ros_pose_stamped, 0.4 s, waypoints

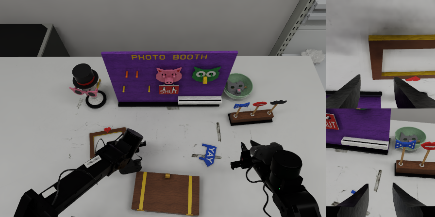R 268 -263 206, 85 16 -50, 19 -98 0, 29. L 334 170 50, 58 11 -81, -20 98 0, 37. Camera 5 0 908, 49 1 -87, 1 -100 -1
right_pose: {position: {x: 0.2681, y: -0.2627, z: 0.2059}, orientation: {x: -0.863, y: -0.081, z: -0.496, w: 0.048}}
right_gripper: {position: 0.0286}
left_pose: {position: {x: 0.3335, y: 0.1696, z: 0.0499}, orientation: {x: -0.095, y: 0.946, z: 0.030, w: 0.308}}
left_gripper: {position: 0.0374}

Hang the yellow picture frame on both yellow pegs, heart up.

right_pose: {position: {x: 0.2682, y: -0.2627, z: 0.2058}, orientation: {x: -0.863, y: -0.080, z: -0.496, w: 0.048}}
right_gripper: {position: 0.0297}
left_pose: {position: {x: 0.3618, y: 0.1749, z: 0.0134}, orientation: {x: -0.096, y: 0.944, z: 0.029, w: 0.315}}
left_gripper: {position: 0.0361}
